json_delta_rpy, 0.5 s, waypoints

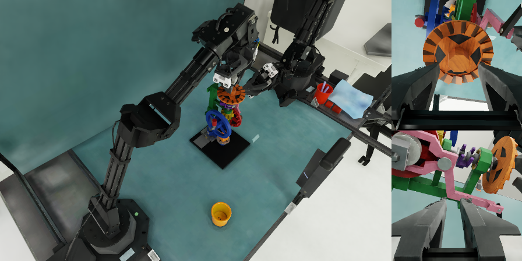R 9 -95 219, 12 99 8, -37 -3 93, 12. L -15 -3 317, 3 -4 -100, 20 -98 5, 40. Camera -332 450 824, 43 -42 -80, -69 -72 0

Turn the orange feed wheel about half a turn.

{"right": {"position": {"x": 38.8, "y": 10.2, "z": 55.5}, "rotation": {"roll": 1.0, "pitch": 12.5, "yaw": 6.5}, "grip": 0.00}, "left": {"position": {"x": 0.0, "y": 0.2, "z": 0.1}, "grip": 0.61}}
